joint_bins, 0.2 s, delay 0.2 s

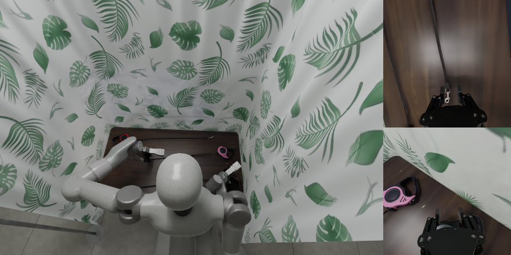R joints -33 2 -15 -128 32 21 -72, 283 -312 91, 48 -60 -64, -78 -63 0, 40. L joints -54 67 76 -107 -7 33 -56, 370 246 89, 13 -21 -97, -99 0 -13, 27. Camera -143 -15 1388, 51 -1 -86, 2 -100 2

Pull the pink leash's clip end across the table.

128 128 128 128 128 128 128 145 128 129 128 127 128 130 130 103
